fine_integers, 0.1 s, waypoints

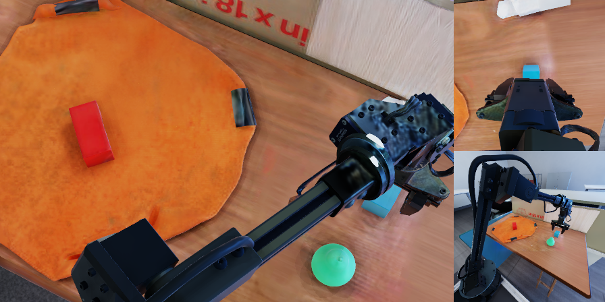R 368 -165 50, 0 0 -100, -7 -100 0, 46. Camera 99 -131 743, 31 16 -94, 45 -89 0
36766,-16544,4996,-31350,1146,-18,4617

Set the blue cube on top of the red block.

36721,-16969,4768,-31363,1150,-76,4660
